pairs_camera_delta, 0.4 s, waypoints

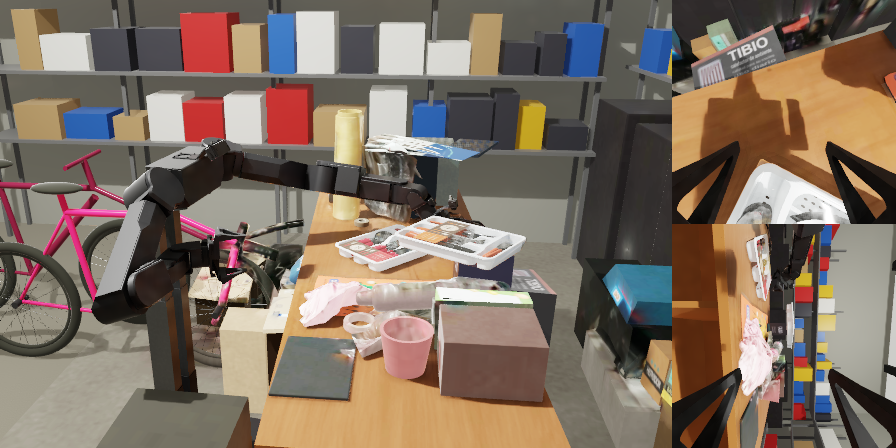R -258 80 1709, 97 -8 24, 1 -94 -34, 99. L 352 50 2022, 54 84 5, -42 31 -85, 99. Base. Camera 794, 0 -94 -34

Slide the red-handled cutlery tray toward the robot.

R: position x=+0 y=+0 z=+0 rotation rx=+0.0 ry=-0.1 rz=+0.1 | L: position x=-9 y=+20 z=+19 rotation rx=+2.7 ry=-2.8 rz=+4.5 | base forward=+0 left=+0 turn_left=+0.0
